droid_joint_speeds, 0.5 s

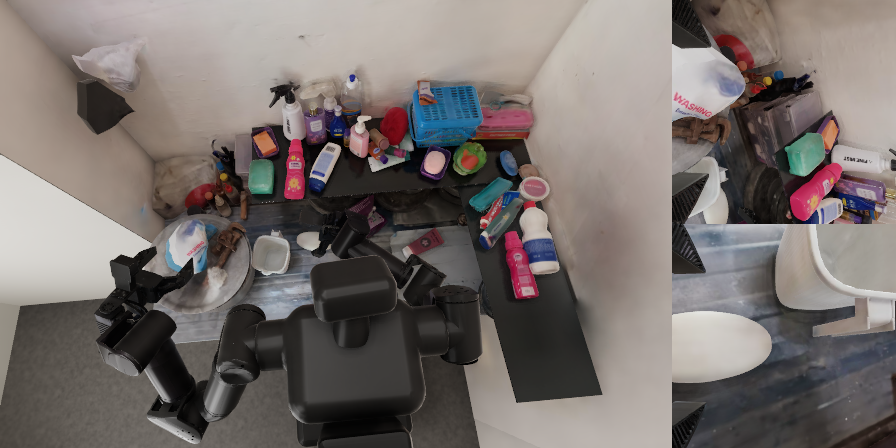R joints -26 -5 52 -92 30 63 59, 384 87 63, 7 42 -90, 97 -24 -4, 103. L joints 25 26 75 -152 7 74 -86, 270 448 423, 77 -28 -58, -36 -93 -3, 103. Camera -34 20 1391, 34 -1 -94, -8 -100 -2

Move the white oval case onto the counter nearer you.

[-0.07, 0.02, 0.09, 0.09, 0.00, 0.00, -0.02, 0.00, 0.00, 0.00, 0.00, 0.00, 0.00, 0.00, 0.00, 0.00]
